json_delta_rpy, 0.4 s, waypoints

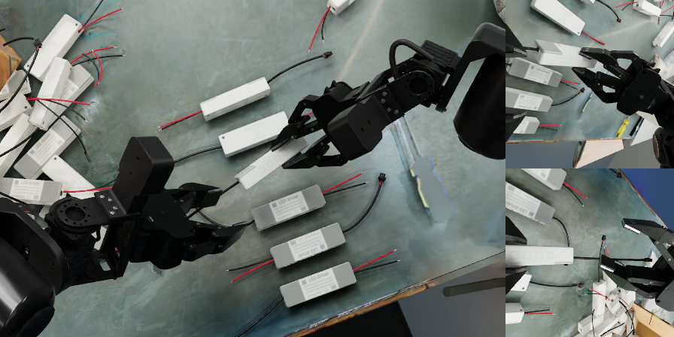R 393 -79 101, -1 76 -64, 92 25 28, 21. L 338 28 138, -4 -79 -61, -90 -24 38, 53. Camera 221 35 975, 19 -7 -98, -35 -94 0

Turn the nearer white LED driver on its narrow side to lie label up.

{"right": {"position": {"x": 2.6, "y": 16.8, "z": 9.0}, "rotation": {"roll": 4.0, "pitch": -13.7, "yaw": 8.3}, "grip": 0.00}, "left": {"position": {"x": 33.1, "y": 7.7, "z": -2.7}, "rotation": {"roll": -1.9, "pitch": 11.0, "yaw": 8.6}, "grip": 0.51}}
